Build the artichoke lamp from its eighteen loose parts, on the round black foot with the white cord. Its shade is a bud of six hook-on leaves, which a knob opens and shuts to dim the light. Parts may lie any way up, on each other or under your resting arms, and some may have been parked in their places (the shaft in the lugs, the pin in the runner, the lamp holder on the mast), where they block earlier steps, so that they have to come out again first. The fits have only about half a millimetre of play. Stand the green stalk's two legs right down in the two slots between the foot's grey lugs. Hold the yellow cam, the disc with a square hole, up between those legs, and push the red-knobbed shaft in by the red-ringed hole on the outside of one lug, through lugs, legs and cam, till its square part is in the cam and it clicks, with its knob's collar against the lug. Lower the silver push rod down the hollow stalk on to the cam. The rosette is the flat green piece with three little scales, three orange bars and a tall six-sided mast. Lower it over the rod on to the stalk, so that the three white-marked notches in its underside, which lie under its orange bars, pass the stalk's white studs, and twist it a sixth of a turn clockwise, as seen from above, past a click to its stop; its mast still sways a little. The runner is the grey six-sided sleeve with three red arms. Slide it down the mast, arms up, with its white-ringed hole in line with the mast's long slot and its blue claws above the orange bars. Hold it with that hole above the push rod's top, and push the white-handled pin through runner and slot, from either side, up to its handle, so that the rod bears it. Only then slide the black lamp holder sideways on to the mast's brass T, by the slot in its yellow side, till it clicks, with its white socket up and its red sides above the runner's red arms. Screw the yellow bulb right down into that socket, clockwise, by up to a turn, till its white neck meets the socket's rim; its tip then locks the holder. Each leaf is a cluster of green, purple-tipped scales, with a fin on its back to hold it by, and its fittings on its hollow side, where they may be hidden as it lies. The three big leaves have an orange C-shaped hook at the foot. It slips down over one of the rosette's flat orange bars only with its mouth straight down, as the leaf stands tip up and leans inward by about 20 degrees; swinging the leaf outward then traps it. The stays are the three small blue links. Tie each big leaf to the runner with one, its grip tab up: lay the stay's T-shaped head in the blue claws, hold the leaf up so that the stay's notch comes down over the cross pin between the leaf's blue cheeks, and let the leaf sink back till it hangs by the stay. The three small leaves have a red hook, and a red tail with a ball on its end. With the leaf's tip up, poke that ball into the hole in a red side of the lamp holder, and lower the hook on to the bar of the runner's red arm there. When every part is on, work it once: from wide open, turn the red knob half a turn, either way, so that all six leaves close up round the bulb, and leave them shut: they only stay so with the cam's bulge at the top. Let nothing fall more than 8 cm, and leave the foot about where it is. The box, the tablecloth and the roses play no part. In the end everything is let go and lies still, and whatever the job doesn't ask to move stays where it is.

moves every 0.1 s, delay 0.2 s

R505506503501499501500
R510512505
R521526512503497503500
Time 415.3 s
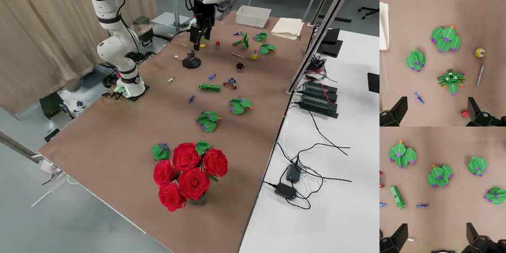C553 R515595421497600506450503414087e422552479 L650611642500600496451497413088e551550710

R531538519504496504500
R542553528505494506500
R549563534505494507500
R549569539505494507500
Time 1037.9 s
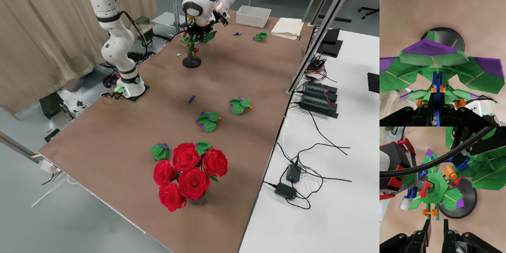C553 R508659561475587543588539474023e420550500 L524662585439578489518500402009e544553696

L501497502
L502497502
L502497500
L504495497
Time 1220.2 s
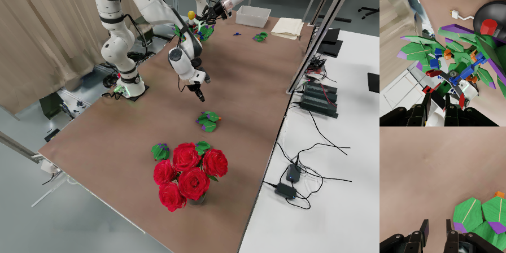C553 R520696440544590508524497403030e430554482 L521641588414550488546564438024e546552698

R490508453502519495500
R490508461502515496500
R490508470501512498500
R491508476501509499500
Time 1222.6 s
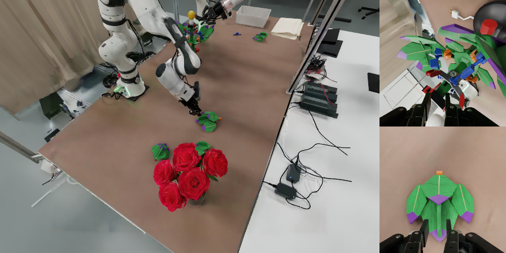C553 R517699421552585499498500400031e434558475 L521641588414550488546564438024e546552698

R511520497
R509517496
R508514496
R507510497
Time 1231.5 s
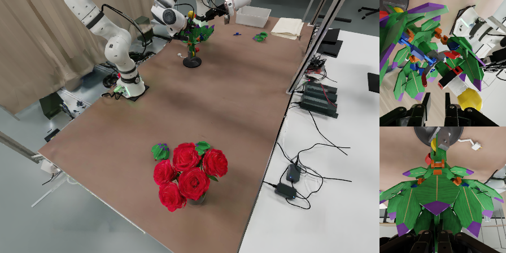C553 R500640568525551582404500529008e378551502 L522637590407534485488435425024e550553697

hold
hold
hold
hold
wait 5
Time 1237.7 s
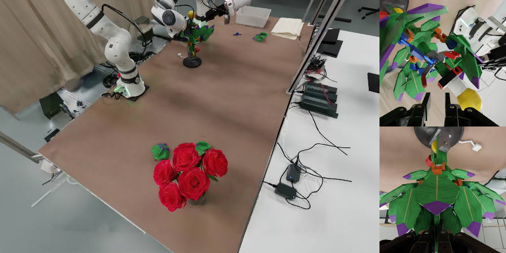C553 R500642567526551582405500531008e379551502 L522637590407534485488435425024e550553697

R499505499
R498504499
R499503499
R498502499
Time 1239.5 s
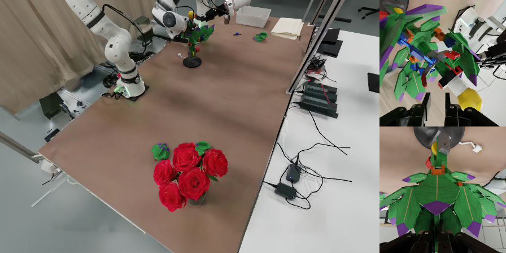C553 R500643567526551582405500530008e381550502 L522637590407534485488435425024e550553697

R499503499
R499502500
R499501500
R499501500
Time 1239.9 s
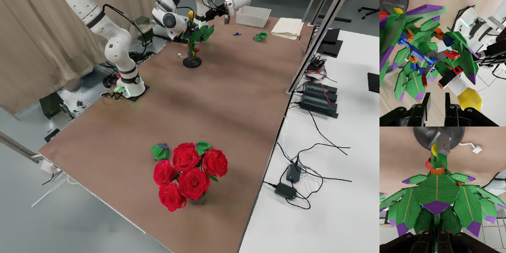C553 R500644567526551582405500530008e381550502 L522637590407534485488435425024e550553697

R499501499
R499501499
R499501499
R499501500
R499501500
R499501499
R499501500
R499503500
R499505500
R499507499
R498509499
R498508499
R498506500
R499504500
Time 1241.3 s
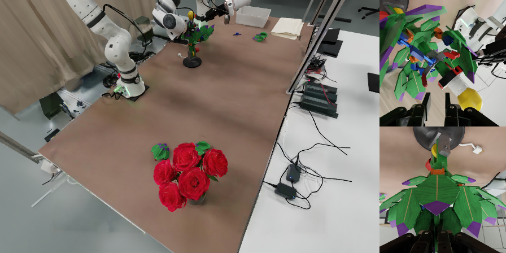C553 R500645567526551582405500530008e382550502 L522637590407534485488435425024e550553697

R499502500
R498502500
R498501500
R498501500
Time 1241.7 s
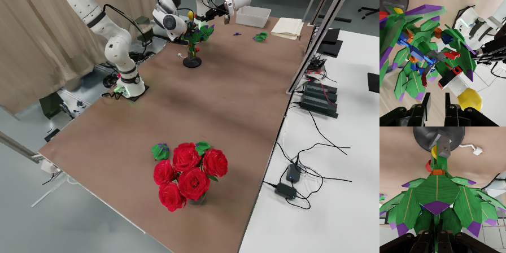C553 R500646567526551582405500530008e383550502 L522637590407534485488435425024e550553697

R498501500
R498501500
R498501500
R498501500
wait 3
R497501494507499497492
R496501489515499495492
R494503483521499494492
R495505479524499494492
R497506478525499494492
R499507479525499494492
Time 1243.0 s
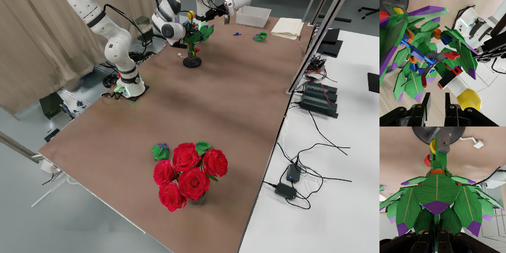C553 R498647565528536589405501530008e386549500 L522637590407534485488435425024e550553697

R499508481525500494492
R500509481525500494492
R500510483524500495492
R501510485522500496492
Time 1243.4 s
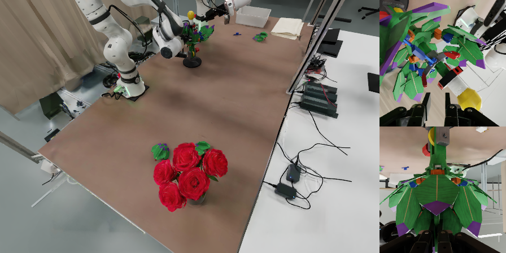C553 R496649559530509595405502530008e402548496 L522637590407534485488435425024e550553697

R502509487519499497492
R503506491513499498492
R503506492511498498492
R501506492510497497492
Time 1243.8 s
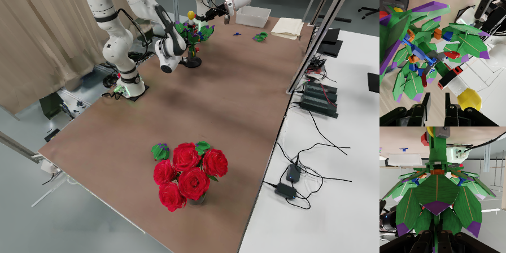C553 R496651556532492595405500532008e418550493 L522637590407534485488435425024e550553697

R499507492511497497492
R499508491512496497492
R499507492510496498492
R499506493507496498492
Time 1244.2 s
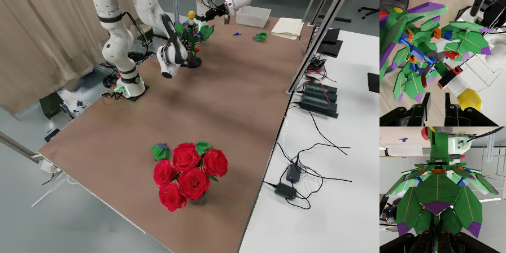C553 R496652554532483593405500533008e428553490 L522637590407534485488435425024e550553697

R500504495504496499492
R499503496502496499492
R499502497501496500492
R498502497501497500492
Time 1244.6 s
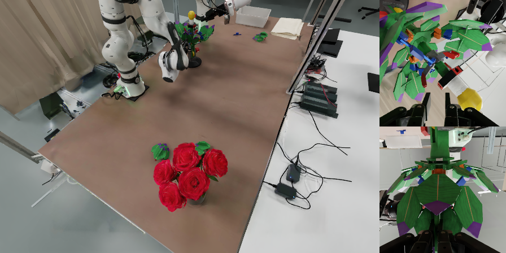C553 R496653553532477592405500532008e435556488 L522637590407534485488435425024e550553697

R497503497501497500492
R497503497501497500492
R497503497501497500492
R497503497501497500492
R497503497501497500492
R497502497501497500492
R497502498
R498502498
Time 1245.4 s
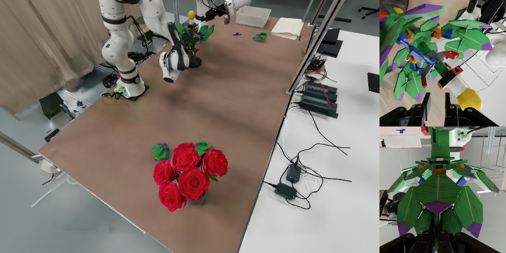C553 R496653553530477593405500531008e436557487 L522637590407534485488435425024e550553697

R497501499
R498500499
R499500500
hold
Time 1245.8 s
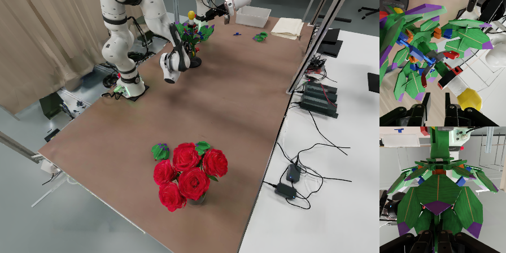C553 R496653553530476593405500530008e437557487 L522637590407534485488435425024e550553697

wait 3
R499500500500500500515
R499500500500500500515
R499500500500500500515
hold
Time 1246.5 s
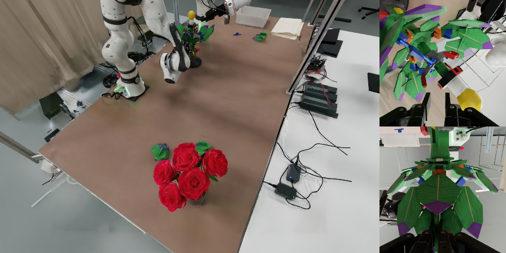C553 R496653553529476593405500530019e438557487 L522637590407534485488435425024e550553697

hold
R499498500
R499498500
R499498500
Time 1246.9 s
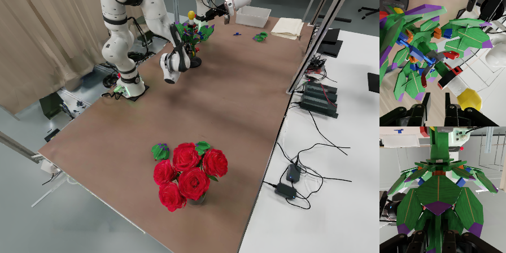C553 R496654553529476593405500530023e438558486 L522637590407534485488435425024e550553697

R499498500
R499498500
R499498500
R500498500
R500498500
R500498500
R500498500
R500498500
R500498500
R500498500
R500498500
R499498500
R499498500
R499498500
R499498500
R499498500
R498499495
R496500489
R495502484
R495502480
R496503479
R495504480
R495505481
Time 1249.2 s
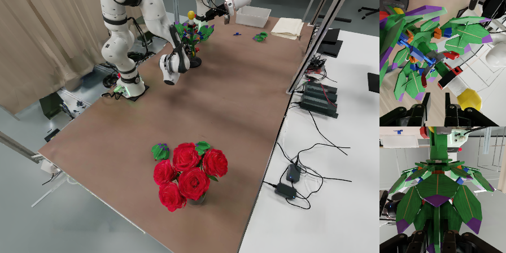C553 R495654548528477593404500529023e438558485 L522637590407534485488435425024e550553697

R494506481
R494507481
R495508481
R497507486
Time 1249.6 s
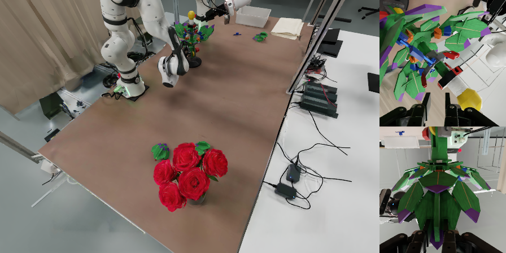C553 R493655543528478593404501529023e437558482 L522637590407534485488435425024e550553697

R497508487
R497509488
R497509488
R498508490
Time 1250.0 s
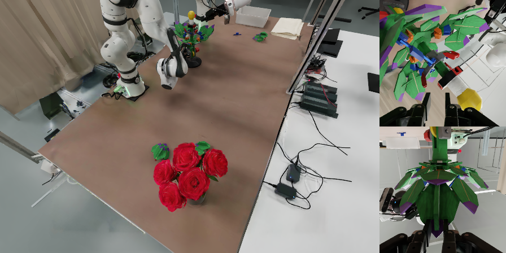C553 R492655540528478593404501529023e437558481 L522637590407534485488435425024e550553697

R499508490
R499508490
R499509489
R499509488
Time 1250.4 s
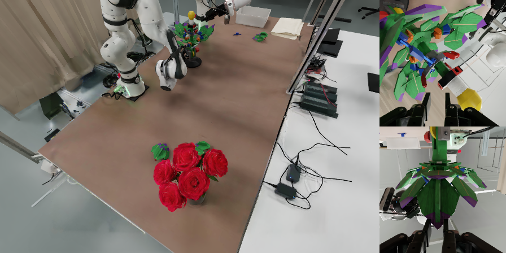C553 R491656537529478593404501530023e437558480 L522637590407534485488435425024e550553697

R500509490
R501508492
R501507495
R501507496
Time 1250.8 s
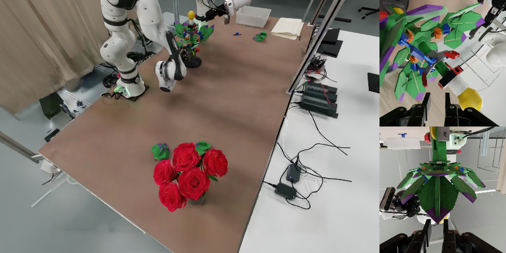C553 R490656535529478593405501530023e437558479 L522637590407534485488435425024e550553697

R501507497
R502507497
R502507497
R502507497
R502507497
R501507497
R501507497
R501506497
R501504498
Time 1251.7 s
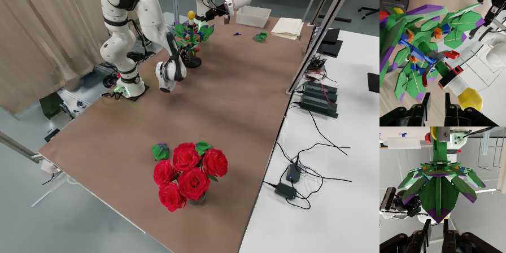C553 R490657535529477593405500530023e439559478 L522637590407534485488435425024e550553697

R501502499
hold
hold
hold
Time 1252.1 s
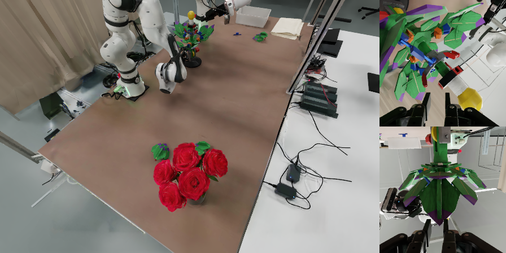C553 R490658534529476593405500530023e440560478 L522638590407534486488435425024e550553697

L508500503498502499500
L515501506495503498500
L532500514489505496500
L546500522483508495500
L562499535478511494500
L572498544474513493500
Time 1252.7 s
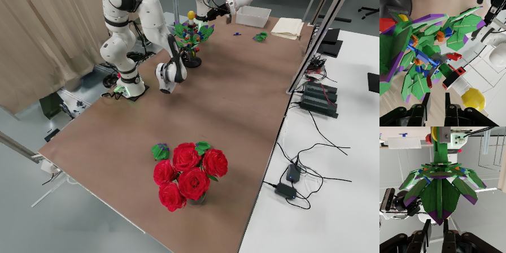C553 R490658534529476593405500530023e440560477 L529639592409538487481431430024e551553698

L575497551473514493500
L573497555473515493500
L568496560475515494500
L563496562476516494500
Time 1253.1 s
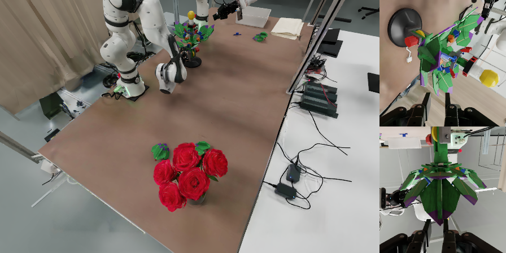C553 R490658534529476593405500530023e441561477 L555640608411544489465418455024e556554701

L559495565477516494500
L556494568478515495500
L552492571479515496500
L549491574479515497500
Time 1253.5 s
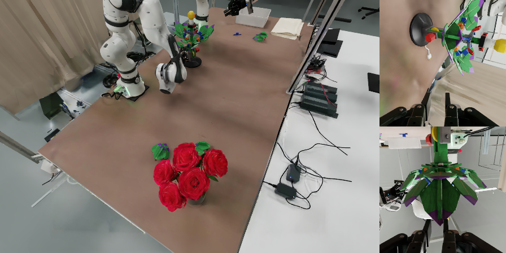C553 R490658534529476593405500530023e441561477 L576641628413549493453414479024e559554705

L544490577480514497500
L540490578481514498500
L536495580481514498500
L534500580480515499500
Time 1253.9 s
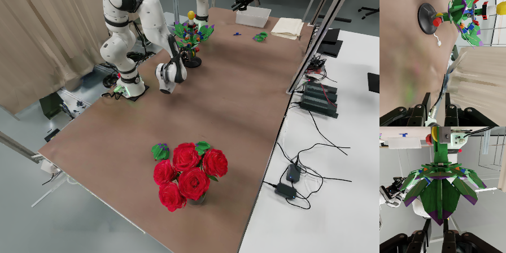C553 R490658534529476593405500530023e441561477 L590640649415552496448415499024e561554709

L531515576478516499508
L529527572477517500508
L527546561475519500507
L526562551473520500500
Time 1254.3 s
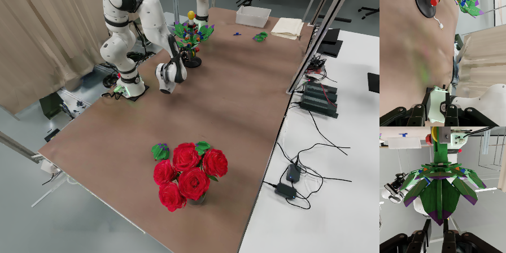C553 R490658534529476593405500530023e441561477 L604645677417555500446420527032e566555713

L523574541471522498500e534518497
L520580537469523498500e533519496
L517581532466525495500
L515579528465527493500
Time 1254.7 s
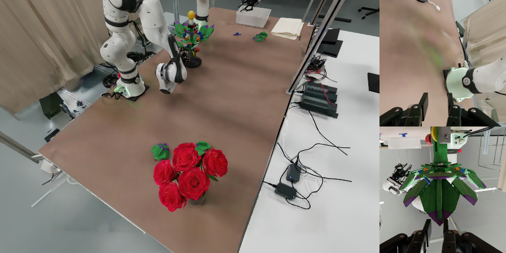C553 R490658534529476593405500530023e441561477 L613664689419559501451432554032e573559714

L514571520464527492500
L512564515464526491500
L511553509467523490500
L509545505470521490500
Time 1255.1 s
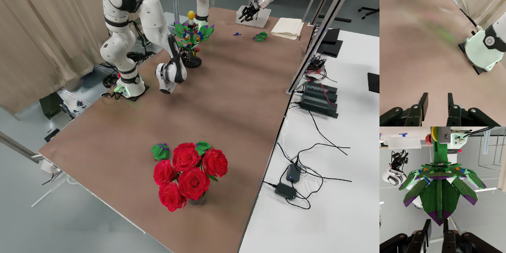C553 R490658534529476593405500530023e441561477 L621688696425567501465460585032e582565713

L506533501475517491500
L503526497478515493500
L499517495482511495500e503501525
L497512494485508496500
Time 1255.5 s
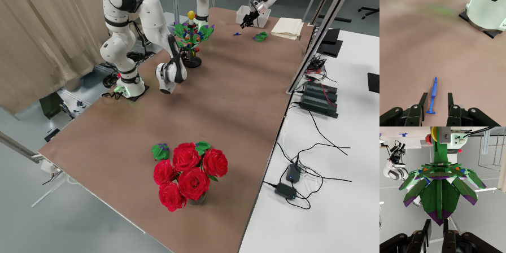C553 R490658534529476593405500530023e441561477 L627702698433574497481488597032e586568716

L494507498489505498500
L493503501492503499500
L491501502495503500500
L490501500496503500500
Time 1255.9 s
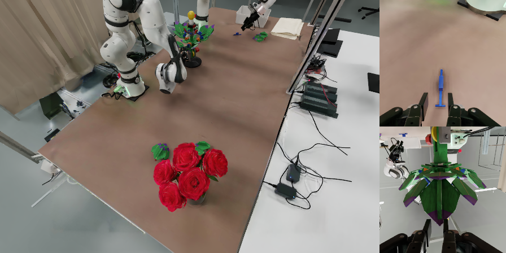C553 R490658534529476593405500530023e441561477 L628704697435576493485497599032e588569720

L489501499497503500500
L489501499497502500500
L489500500497502501500
L489500501497502501500
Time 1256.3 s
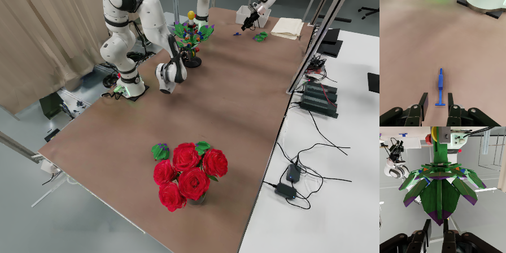C553 R490658534529476593405500530023e441561477 L628704696436576493486497599032e588569722

L490500501497502501500
L490500501497502501500
L490500501497502501500
L490500501497502501500
L490500501497502501500
L491500501
L493499501
L496499501
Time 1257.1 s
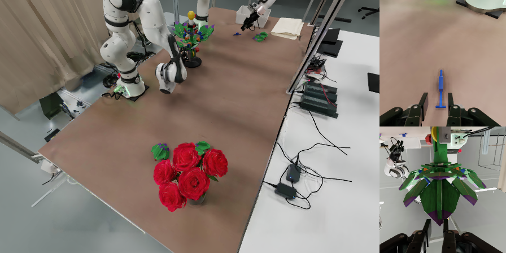C553 R490658534529476593405500530023e441561477 L627705696435575492487499599032e588569722

L499498501
L500498500
L500498500
L500498500
